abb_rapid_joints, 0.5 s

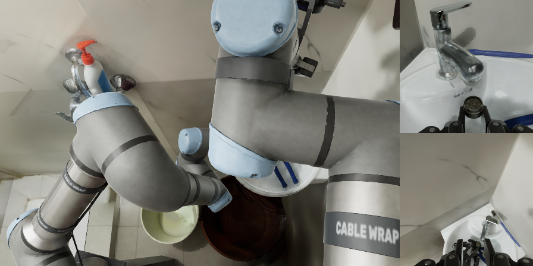R joints 91 -100 97 -115 -99 16, 532 -164 437, 47 -15 -87, -31 -95 0, 28. L joints 47 -35 111 -224 -110 12, 546 -202 4, 34 -81 -48, -92 -39 1, 21. Camera 190 -133 904, 34 18 -92, 20 -97 -12
T_ROB_R: MoveAbsJ [90.6,-100.2,96.6,-114.9,-99.0,15.9], vmax, fine, tool0;
T_ROB_R: g_MoveTo 27.7;
T_ROB_L: MoveAbsJ [46.8,-35.4,110.5,-223.8,-110.5,11.6], vmax, fine, tool0;
T_ROB_L: g_MoveTo 21.1;

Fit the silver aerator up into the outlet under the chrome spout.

T_ROB_R: g_MoveTo 28.2;
T_ROB_L: MoveAbsJ [46.1,-34.4,107.6,-221.9,-109.8,11.2], vmax, fine, tool0;
T_ROB_L: g_MoveTo 0.0;
